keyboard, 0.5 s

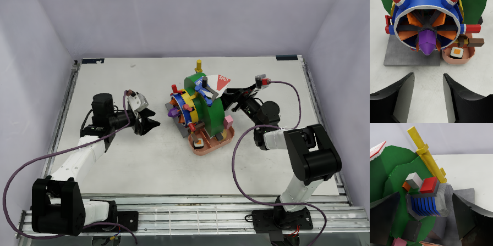R 129 773 588, -62 -16 77, 63 48 61, 79. L -126 783 484, 86 27 43, 44 0 -90, 43. Camera 971, -2 86 51, 100 2 0

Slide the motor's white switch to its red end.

R> a2 s1
